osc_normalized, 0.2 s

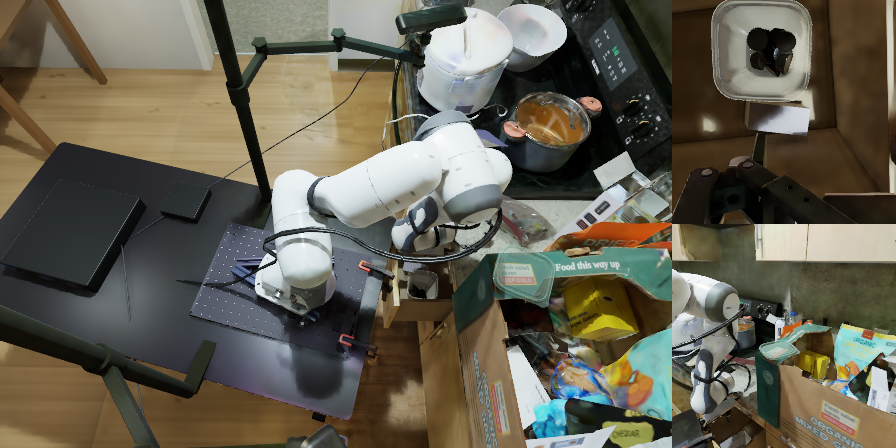R 280 265 270, 5 -12 -99, -99 -11 -4, 88. Camera 161 -354 1513, -12 47 -88, 97 24 0

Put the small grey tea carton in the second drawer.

[0.019, -0.050, 0.048, -0.062, -0.038, 0.001, -1.00]
